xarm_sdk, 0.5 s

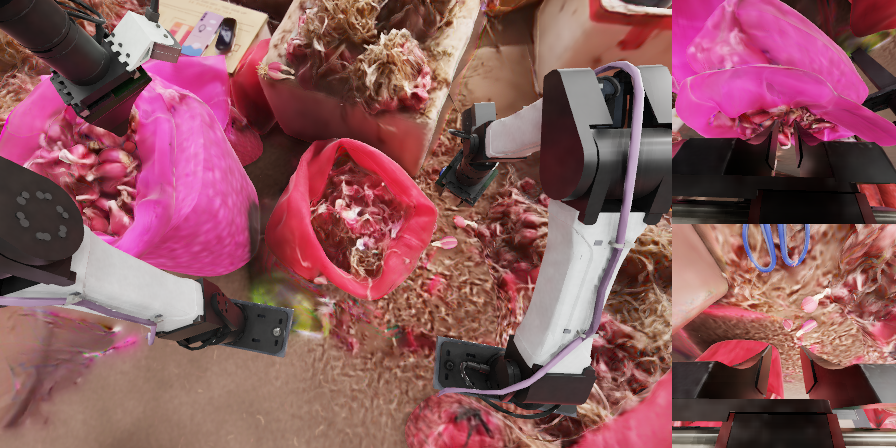R 363 -172 146, 13 -8 -99, -50 -87 1, 44. L 272 412 495, 6 5 -100, -68 -73 -7, 24. Camera 59 4 871, 26 13 -96, 17 -98 -8
right.set_servo_cartesian([362.7, -171.9, 146.0, 179.7, -8.8, -30.0])
right.set_gripper_position(434)
left.set_servo_cartesian([272.2, 412.2, 495.1, -175.7, -0.5, -42.9])
left.set_gripper_position(235)

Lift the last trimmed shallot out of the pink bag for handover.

right.set_gripper_position(433)
left.set_servo_cartesian([285.1, 419.5, 478.7, -172.6, -1.7, -42.9])
left.set_gripper_position(244)
